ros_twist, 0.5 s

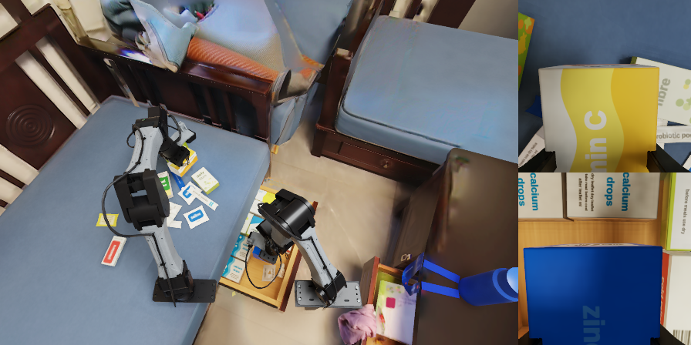R 170 -27 -156, 4 30 -95, 94 -34 -6, 43. L 436 285 130, 19 -13 -97, -52 -85 2, 46. Camera -109 -32 979, 50 3 -86, 2 -100 -2

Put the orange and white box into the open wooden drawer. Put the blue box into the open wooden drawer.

right_twist: {linear: {x: -0.002, y: 0.000, z: -0.123}, angular: {x: 0.01, y: 0.00, z: 0.01}}
right_gripper: {position: 0.039}
left_twist: {linear: {x: 0.000, y: 0.000, z: 0.000}, angular: {x: 0.00, y: 0.00, z: 0.00}}
left_gripper: {position: 0.042}
